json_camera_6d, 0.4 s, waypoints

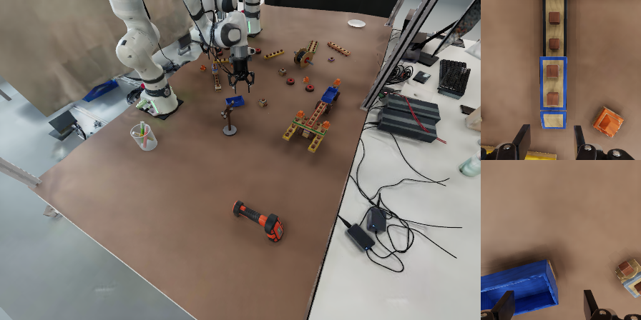R 11 -376 1095, 9 80 59, 100 -7 -6, 70. L -176 -661 1273, 1 58 82, -98 16 -10, 46. Camera 765, -2 -56 -83
{"right": {"position": [0.011, -0.376, 1.095], "rotation": [0.005, -0.593, 0.805, 0.996, -0.067, -0.055], "gripper": 0.070}, "left": {"position": [-0.176, -0.661, 1.273], "rotation": [0.186, 0.801, -0.569, -0.983, 0.159, -0.097], "gripper": 0.046}}

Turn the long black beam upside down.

{"right": {"position": [-0.007, -0.371, 1.080], "rotation": [0.354, -0.643, 0.680, 0.933, 0.192, -0.304], "gripper": 0.074}, "left": {"position": [-0.176, -0.660, 1.272], "rotation": [0.186, 0.801, -0.569, -0.982, 0.159, -0.097], "gripper": 0.045}}
